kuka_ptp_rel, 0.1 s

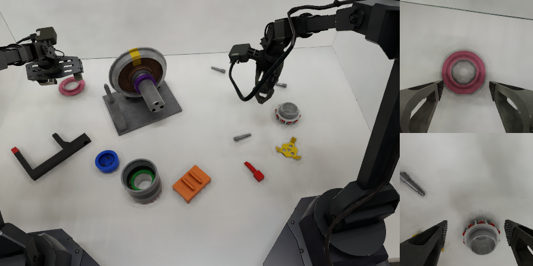R joints 4 22 16 -2 50 -54, 407 -262 104, 2 0 -100, 86 -51 2, 64. L joints 4 42 -8 0 28 -2, 590 325 62, 45 4 -89, 6 -100 -1, 67. Camera -119 -3 715, 56 -8 -83, -15 -99 -1

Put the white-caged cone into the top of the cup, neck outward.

R: PTP_REL {A1 -1.54, A2 -0.10, A3 0.33, A4 -0.32, A5 -0.08, A6 -0.57}
R: GRIP(64.2)
L: GRIP(67.2)
